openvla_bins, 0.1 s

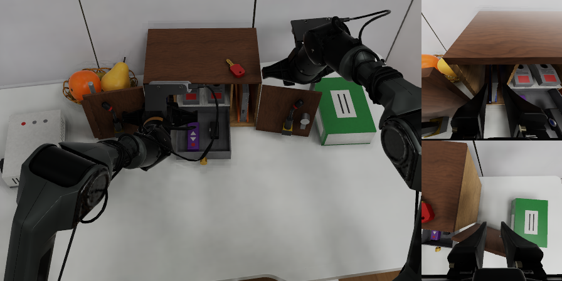R 182 -135 951, -6 15 99, 99 -11 8, 28. L -111 -85 1014, 0 -45 89, 100 -1 0, 28. Camera 869, 0 -56 -83

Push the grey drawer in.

128 128 128 128 128 128 71 128 135 122 128 128 128 72
